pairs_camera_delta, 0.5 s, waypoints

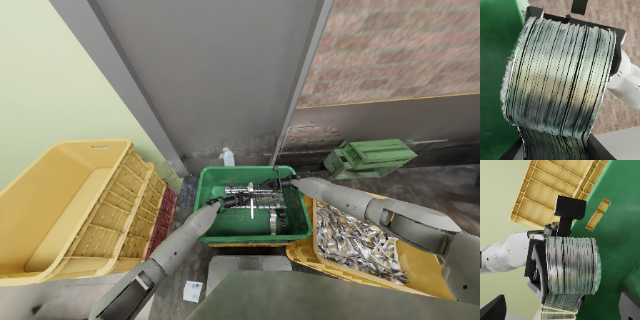R 128 145 759, -99 10 -4, -2 18 98, 76. L 61 205 748, 97 -21 12, 3 -38 -92, 39. Base. Camera 1285, 0 -60 -80

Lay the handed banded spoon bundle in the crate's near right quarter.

R: position x=-59 y=+15 z=+5 rotation rx=+0.8 ry=+0.1 rz=+0.7 grip=+2 | L: position x=+0 y=-2 z=-1 rotation rx=+0.2 ry=+0.1 rz=-0.1 grip=-39 | base forward=+0 left=+0 turn_left=+0.0
